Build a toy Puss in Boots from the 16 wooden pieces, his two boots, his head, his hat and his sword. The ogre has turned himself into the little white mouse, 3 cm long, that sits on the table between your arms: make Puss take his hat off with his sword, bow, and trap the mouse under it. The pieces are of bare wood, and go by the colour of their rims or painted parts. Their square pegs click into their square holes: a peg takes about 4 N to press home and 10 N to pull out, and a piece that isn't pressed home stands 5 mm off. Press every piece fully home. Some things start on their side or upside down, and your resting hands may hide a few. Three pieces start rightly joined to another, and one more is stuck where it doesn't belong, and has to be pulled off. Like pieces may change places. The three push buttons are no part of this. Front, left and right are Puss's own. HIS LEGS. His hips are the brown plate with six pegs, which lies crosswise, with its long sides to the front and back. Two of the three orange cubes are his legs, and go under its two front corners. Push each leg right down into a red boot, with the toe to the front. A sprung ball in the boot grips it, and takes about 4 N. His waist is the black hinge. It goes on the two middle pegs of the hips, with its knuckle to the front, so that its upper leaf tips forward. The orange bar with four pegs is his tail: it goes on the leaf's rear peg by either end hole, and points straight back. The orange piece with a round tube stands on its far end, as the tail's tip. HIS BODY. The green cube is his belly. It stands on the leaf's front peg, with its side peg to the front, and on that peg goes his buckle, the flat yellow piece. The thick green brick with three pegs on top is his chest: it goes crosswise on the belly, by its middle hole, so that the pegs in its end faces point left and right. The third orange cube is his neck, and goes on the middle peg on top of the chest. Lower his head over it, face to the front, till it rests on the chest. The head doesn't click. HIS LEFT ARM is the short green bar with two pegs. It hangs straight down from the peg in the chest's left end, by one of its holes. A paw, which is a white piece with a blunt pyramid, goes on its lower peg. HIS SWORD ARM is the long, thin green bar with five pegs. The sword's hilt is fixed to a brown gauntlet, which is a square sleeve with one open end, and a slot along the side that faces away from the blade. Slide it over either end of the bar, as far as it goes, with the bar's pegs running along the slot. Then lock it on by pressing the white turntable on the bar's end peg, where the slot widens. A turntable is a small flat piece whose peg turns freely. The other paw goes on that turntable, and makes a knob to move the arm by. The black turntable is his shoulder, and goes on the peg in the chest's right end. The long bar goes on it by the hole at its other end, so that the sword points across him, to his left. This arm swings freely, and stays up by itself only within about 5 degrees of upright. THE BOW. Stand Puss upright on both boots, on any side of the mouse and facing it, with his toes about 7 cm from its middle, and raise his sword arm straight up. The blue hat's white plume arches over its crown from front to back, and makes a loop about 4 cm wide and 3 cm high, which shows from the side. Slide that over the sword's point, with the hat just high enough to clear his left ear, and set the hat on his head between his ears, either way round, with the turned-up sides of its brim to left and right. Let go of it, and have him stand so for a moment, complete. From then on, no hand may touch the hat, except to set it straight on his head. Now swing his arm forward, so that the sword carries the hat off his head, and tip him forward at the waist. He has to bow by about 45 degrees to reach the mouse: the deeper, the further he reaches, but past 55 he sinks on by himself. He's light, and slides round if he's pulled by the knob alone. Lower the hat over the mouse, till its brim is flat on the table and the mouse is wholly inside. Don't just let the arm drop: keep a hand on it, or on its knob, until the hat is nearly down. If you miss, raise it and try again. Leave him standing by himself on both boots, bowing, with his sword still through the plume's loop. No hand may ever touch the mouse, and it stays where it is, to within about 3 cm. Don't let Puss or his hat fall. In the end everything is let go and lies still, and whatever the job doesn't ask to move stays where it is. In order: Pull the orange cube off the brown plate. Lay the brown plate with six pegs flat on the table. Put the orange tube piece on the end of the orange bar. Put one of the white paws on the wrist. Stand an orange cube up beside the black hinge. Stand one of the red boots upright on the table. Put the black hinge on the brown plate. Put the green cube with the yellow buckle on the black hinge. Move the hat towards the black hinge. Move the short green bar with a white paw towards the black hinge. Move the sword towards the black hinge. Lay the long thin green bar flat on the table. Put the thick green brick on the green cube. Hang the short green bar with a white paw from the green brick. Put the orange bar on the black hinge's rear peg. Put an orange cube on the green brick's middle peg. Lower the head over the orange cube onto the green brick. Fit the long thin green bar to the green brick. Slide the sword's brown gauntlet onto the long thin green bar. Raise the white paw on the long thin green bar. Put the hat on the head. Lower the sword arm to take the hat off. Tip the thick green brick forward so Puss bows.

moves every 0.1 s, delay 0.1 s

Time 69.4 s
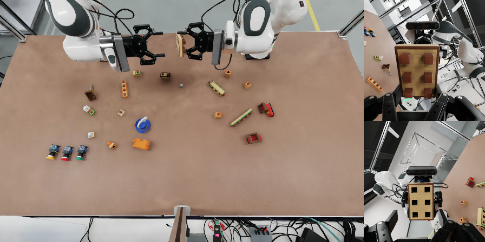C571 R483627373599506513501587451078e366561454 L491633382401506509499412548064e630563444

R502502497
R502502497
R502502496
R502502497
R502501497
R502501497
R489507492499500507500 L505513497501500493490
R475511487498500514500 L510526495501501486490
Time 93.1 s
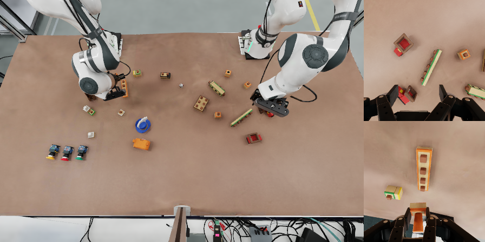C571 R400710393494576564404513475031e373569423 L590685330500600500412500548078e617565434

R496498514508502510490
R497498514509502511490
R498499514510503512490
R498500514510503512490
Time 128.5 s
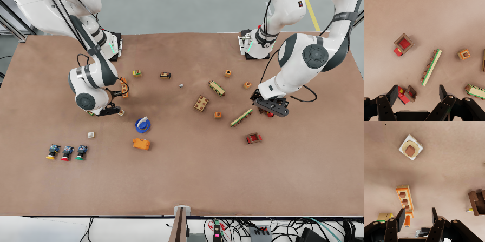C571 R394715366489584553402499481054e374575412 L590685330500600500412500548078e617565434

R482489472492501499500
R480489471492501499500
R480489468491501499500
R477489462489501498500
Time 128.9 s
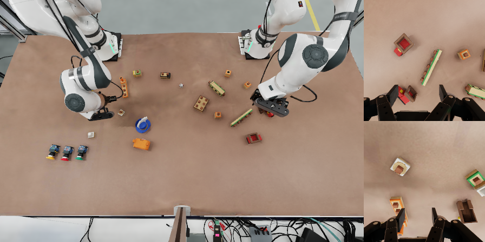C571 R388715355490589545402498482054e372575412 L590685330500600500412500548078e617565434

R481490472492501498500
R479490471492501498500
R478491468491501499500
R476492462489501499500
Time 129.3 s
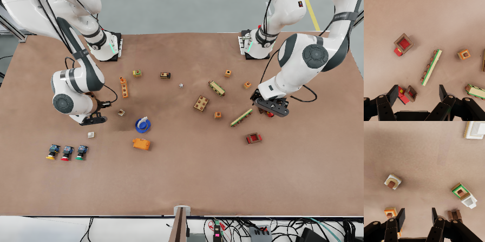C571 R383714345492593537401498484054e371575411 L590685330500600500412500548078e617565434

R481493472492501499500
R480494471492501498500
R479496468491502498500
R475497461490502498500
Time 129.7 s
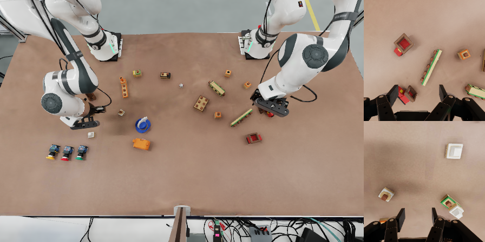C571 R377713336494596528401498485054e369575411 L590685330500600500412500548078e617565434

R480498471493501499500
R479500469493501498500
R480503466492501498500
R479504463491502498500
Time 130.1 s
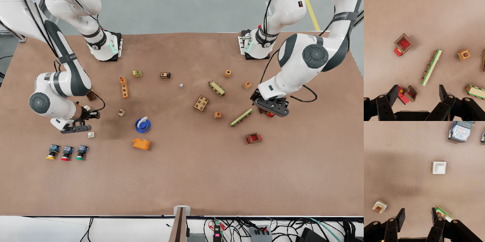C571 R372712326496598519401498486054e367575410 L590685330500600500412500548078e617565434

R481504468492502498500
R484506473492502498500
R487507477493502498500
R490507481493502497500
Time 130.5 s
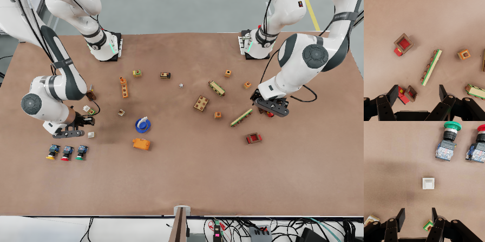C571 R366714318496599510401497488054e366577408 L590685330500600500412500548078e617565434

R491506484494502497500
R493505487495502497500
R494504490496502497500
R495503491496502497500
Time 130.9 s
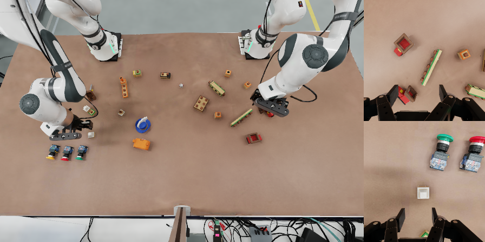C571 R364716313497600504401497489054e365578406 L590685330500600500412500548078e617565434

R496503491496502497500
R496503492496502496500
R497503495497502496500
R498502498499502497500
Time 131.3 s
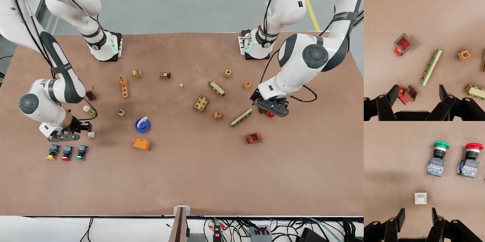C571 R363717310497600500401497489054e365579405 L590685330500600500412500548078e617565434

R499501500500502497500
R500500500500501497500
R500500500500501497500
R500500500500502497500
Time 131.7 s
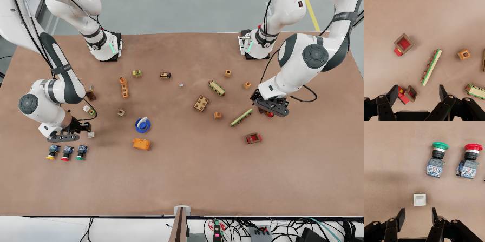C571 R362717310498600500401498489054e364579405 L590685330500600500412500548078e617565434

R500500500500502497500
hold
R502500500
R503500500
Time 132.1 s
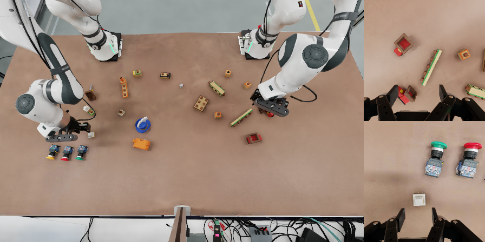C571 R361717310500600500400500491054e364579405 L590685330500600500412500548078e617565434

R503500500
R502500500
hold
hold
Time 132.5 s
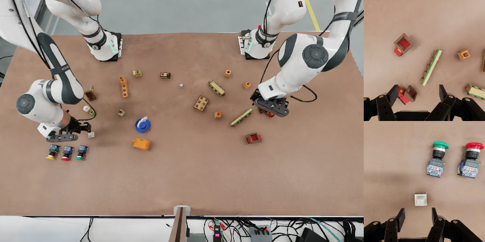C571 R362717310500600500400500490054e364579404 L590685330500600500412500548078e617565434

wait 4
R500515500
R500530499500499500500
R500541499
R500543499
R500539499
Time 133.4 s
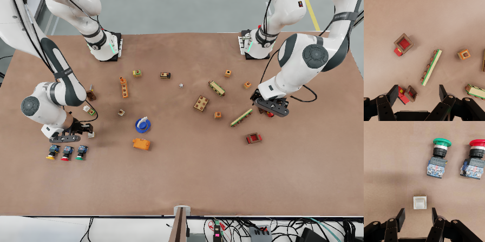C571 R362726311500600500400500490054e364582401 L590685330500600500412500548078e617565434

R500528498
R501518496
R501509495
R501504495
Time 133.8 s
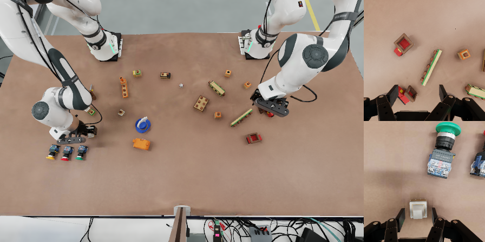C571 R362734311500600501400501490054e364586397 L590685330500600500412500548078e617565434

R501502496
R501502496
R501502497
R501502497
R501501497500499500460
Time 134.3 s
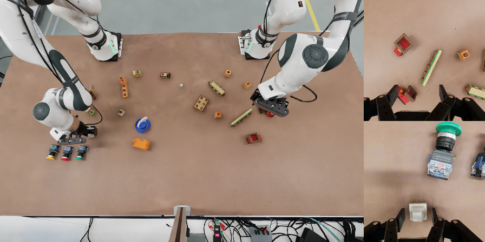C571 R362734311501600500400501490054e364587396 L590685330500600500412500548078e617565434

R501501497500499500460
R501501497500499500460
R501501498500499500464
R501501498500499501469
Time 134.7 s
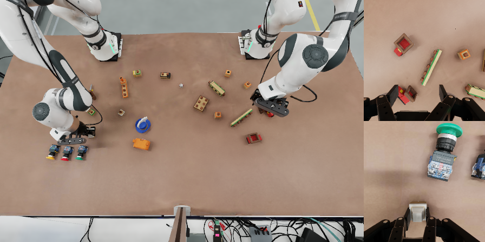C571 R362734310501600500401501490031e364587396 L590685330500600500412500548078e617565434

R501501499500499501469
R501501500501500501469
hold
hold
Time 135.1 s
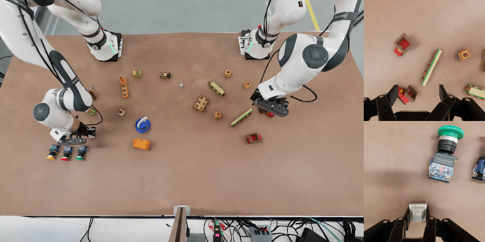C571 R362734310501600500401501489031e364587396 L590685330500600500412500548078e617565434

R499501501
R498501502
R498495502
R498489502
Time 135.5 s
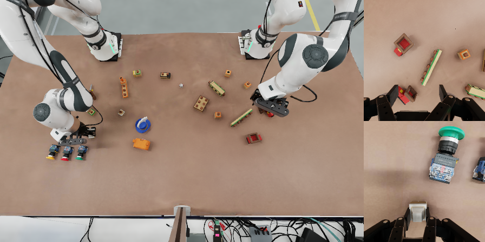C571 R362734310500600500401500489031e364587396 L590685330500600500412500548078e617565434

R498465502
R498441501
R499444502
R499453505
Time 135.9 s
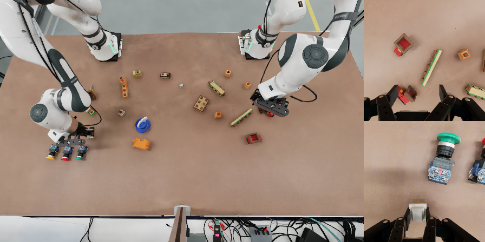C571 R362727308500600501401500489031e365585398 L590685330500600500412500548078e617565434

R500471509e494481521
R499486511
R498494512
R497494512
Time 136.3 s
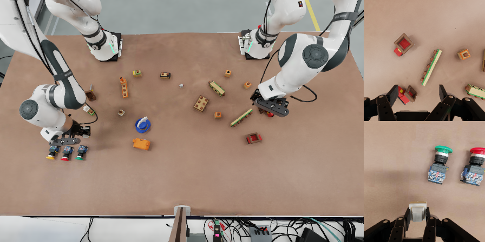C571 R363721308500600501401500489031e365582401 L590685330500600500412500548078e617565434

R497492509
R497491506
R498491503
R500494501
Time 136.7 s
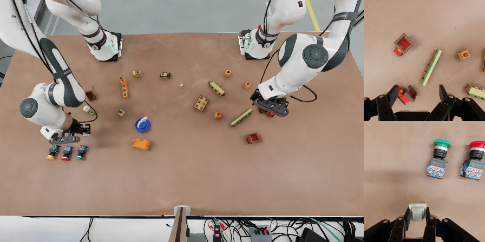C571 R362720310500600501401500490031e364581403 L590685330500600500412500548078e617565434

hold
R501502499
R500504498
R499504498
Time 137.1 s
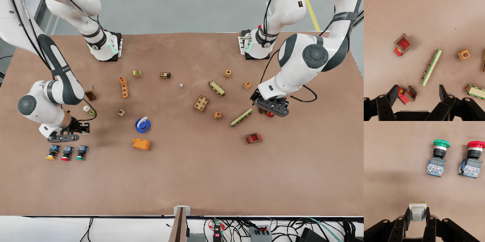C571 R362719311500600501401500490031e363580404 L590685330500600500412500548078e617565434

R499503497
R499503497
R499503497
R499503497
R499503497
R499503497
R499503497
R499502497
R500501497
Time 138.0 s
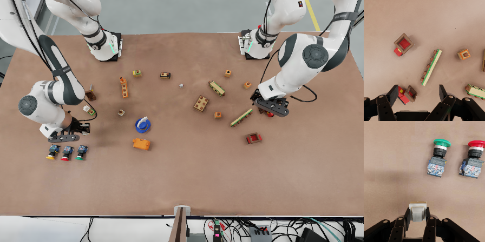C571 R362720311500600501401500490031e363580404 L590685330500600500412500548078e617565434

R500499497
R500499497
R500499498
hold
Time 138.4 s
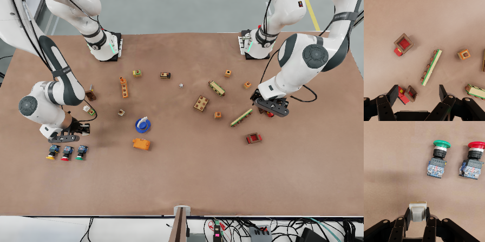C571 R362719310500600500401500489031e363580403 L590685330500600500412500548078e617565434

hold
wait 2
R512485513501507499490
R525469524501515499490
R536466534502518499490
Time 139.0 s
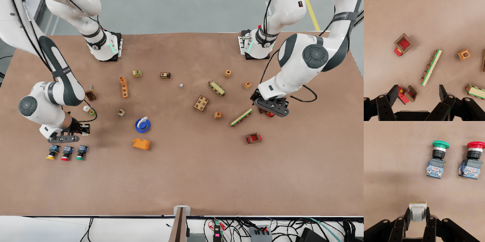C571 R363719310500600501400500495031e364579405 L590685330500600500412500548078e617565434

R542465542502517498490
R543470548502516498490
R531478543501512498490
R530484543501512498490
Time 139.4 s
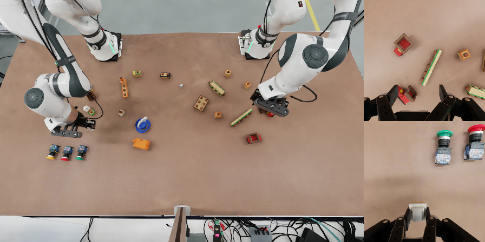C571 R375711318500600502401499511031e367575411 L590685330500600500412500548078e617565434

R531488543502513497490
R536489545502515497490
R532490538501512497490
R534491539501512497490
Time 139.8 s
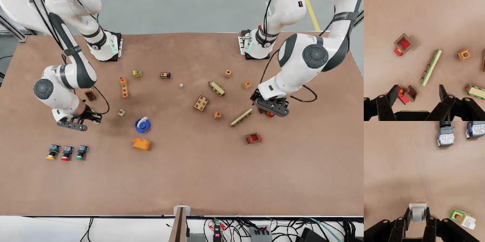C571 R383710326500600504403499523031e369571417 L590685330500600500412500548078e617565434

R535492540501513497490
R535493541500514497490
R532493538500512497490
R528495534500512497490
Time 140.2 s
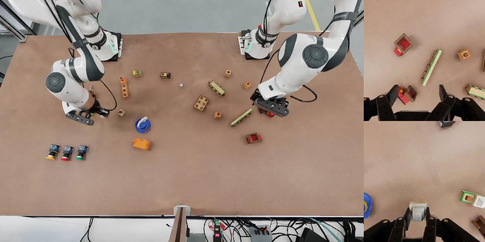C571 R392710334500600506406498535031e371570421 L590685330500600500412500548078e617565434

R522497529499511497490
R518499525499510497490
R516500522499509497490
R514499520499508497490
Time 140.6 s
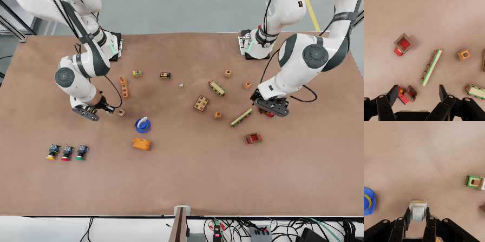C571 R397712339501600506410498543031e372569423 L590685330500600500412500548078e617565434

R514498518499507497490
R513498517499506497490
R513497517499506497490
R513498517499506497490
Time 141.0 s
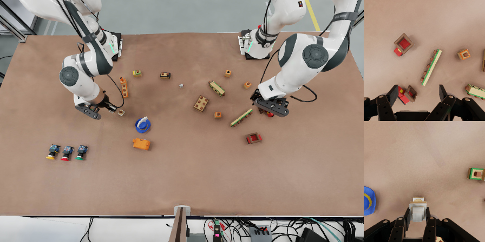C571 R399713342501600507412498548031e372569423 L590685330500600500412500548078e617565434

R511497516499505497490
R509496514499504497490
R507495512499503497490
R506494511499502497490
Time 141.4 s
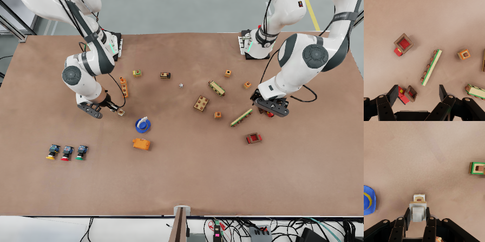C571 R400714343501600507414498550031e373569423 L590685330500600500412500548078e617565434

R506494510499502497490
R506494510499502497490
R504494510
R502494508
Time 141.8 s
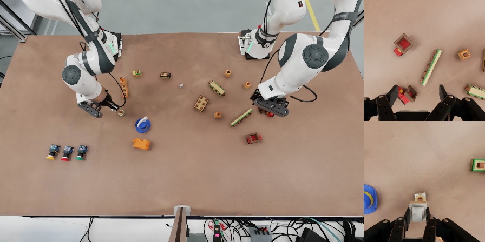C571 R402713344503600507415499552031e373568424 L590685330500600500412500548078e617565434

R501496505
R500498502
hold
R500502498
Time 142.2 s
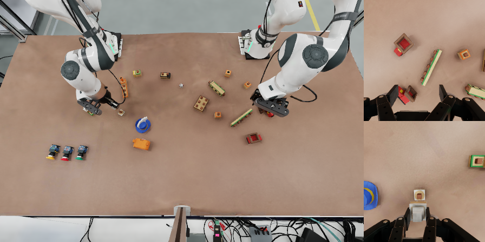C571 R402712346504600506415500553031e372567427 L590685330500600500412500548078e617565434

R500502497
R500502497
R500502497
R500502497
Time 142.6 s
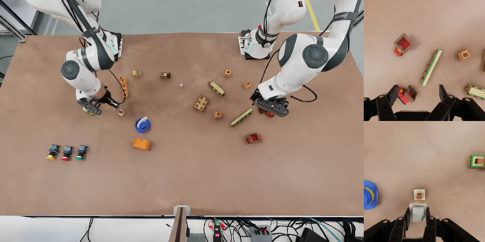C571 R402712346504600506415501552031e372567427 L590685330500600500412500548078e617565434

R500502497
R500502497
R500502497
R501512497
R501520497
R501525497
R501526497
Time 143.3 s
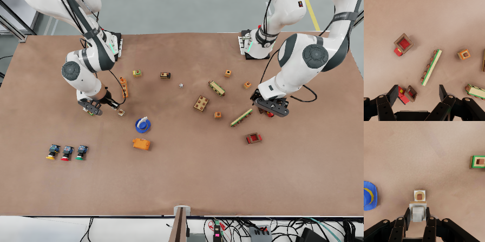C571 R402715346504600505415501552031e373568425 L590685330500600500412500548078e617565434

R501521498500500499490
R502517497
R502512498
R502510498
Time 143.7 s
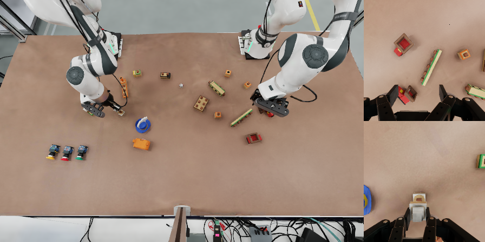C571 R402721346505600505415501552031e374570420 L590685330500600500412500548078e617565434

R502509498
R502509498
R502509499
R502508499
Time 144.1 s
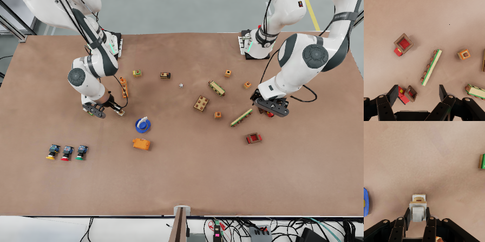C571 R402723346505600505415502552031e374571419 L590685330500600500412500548078e617565434

R502507499
R502505498
R502503498
R502502498
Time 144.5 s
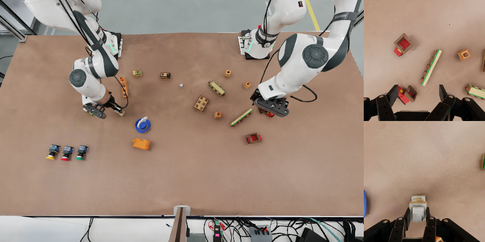C571 R402724346505600505415501552031e374572418 L590685330500600500412500548078e617565434

R502502499
R502502499
R502502499
R502501499
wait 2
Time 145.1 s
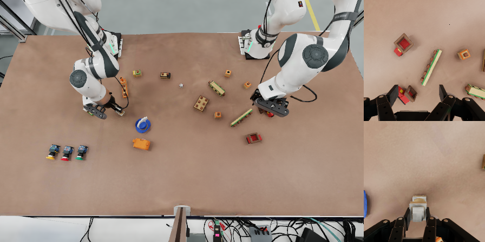C571 R402724345505600505415502552031e375572417 L590685330500600500412500548078e617565434

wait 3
R499502501
R499504501501500501490
R499505501
R499505500
R499503500
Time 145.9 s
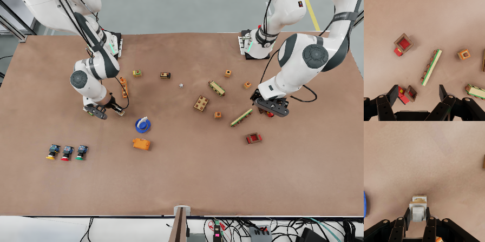C571 R402725345505600506415501552031e375572416 L590685330500600500412500548078e617565434

R499502500
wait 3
R499501499
R499502500
R499503500
R499503500
R499503499
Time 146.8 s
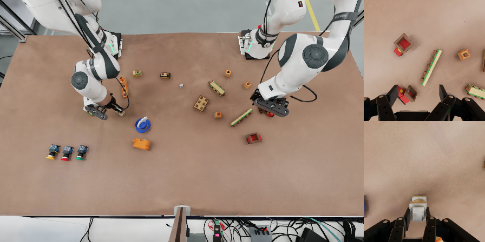C571 R402726346505600507415501552031e375573416 L590685330500600500412500548078e617565434

R500503499
R500504499
R500504499
R500503499
